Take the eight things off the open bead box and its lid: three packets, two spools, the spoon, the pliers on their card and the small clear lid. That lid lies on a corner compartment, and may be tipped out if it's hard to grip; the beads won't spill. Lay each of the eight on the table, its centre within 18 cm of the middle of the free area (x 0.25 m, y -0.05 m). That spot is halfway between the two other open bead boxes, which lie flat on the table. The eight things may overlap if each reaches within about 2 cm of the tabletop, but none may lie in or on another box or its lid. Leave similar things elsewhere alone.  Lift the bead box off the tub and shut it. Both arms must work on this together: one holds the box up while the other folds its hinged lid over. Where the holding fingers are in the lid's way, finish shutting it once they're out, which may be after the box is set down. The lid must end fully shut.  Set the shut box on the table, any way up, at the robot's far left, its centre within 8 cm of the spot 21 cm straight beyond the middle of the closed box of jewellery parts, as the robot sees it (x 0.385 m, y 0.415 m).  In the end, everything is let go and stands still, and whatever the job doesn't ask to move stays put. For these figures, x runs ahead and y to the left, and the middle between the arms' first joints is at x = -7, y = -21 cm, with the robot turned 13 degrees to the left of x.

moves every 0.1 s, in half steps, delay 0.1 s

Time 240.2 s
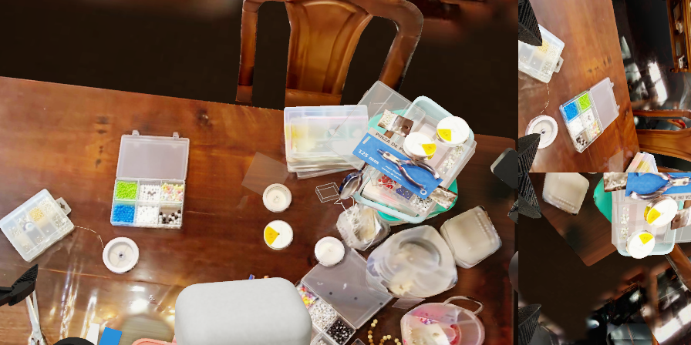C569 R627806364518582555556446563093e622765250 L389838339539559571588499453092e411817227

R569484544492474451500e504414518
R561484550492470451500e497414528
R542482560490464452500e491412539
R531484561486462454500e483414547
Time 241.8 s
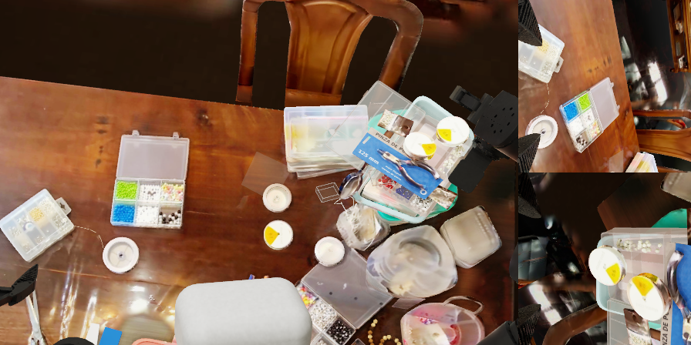C569 R606819401512586550414484549093e594718297 L389838339539559571588499453092e411817227

R425560474472468495500e441514554
R434554470474472496500e445516548
R442548467474476496500e452516541
R452538471479482496500e458518534
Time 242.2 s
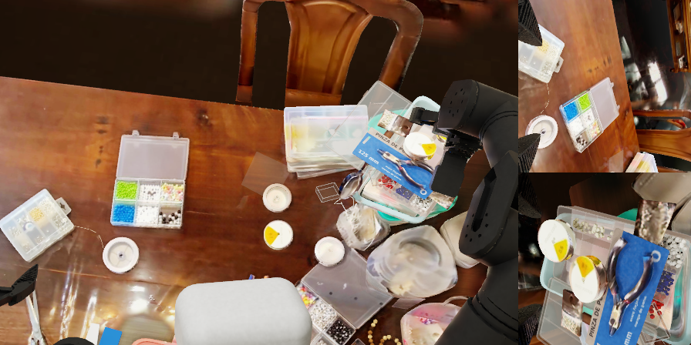C569 R590830396505594534405494530093e582720308 L389838339539559571588499453092e411817227

R460530478484486498500e467514525
R471522480488488499500e477512517
R485516487493494499500e487508510
R496510491e493504505
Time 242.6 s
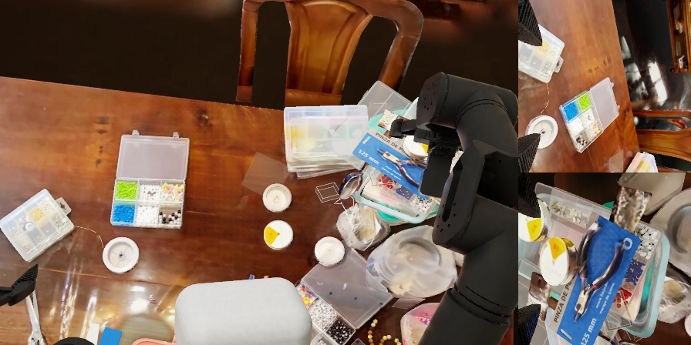C569 R582835392503597525402498521093e576722313 L389838339539559571588499453092e411817227

R500506496
R501504497
R498504496
R500504496
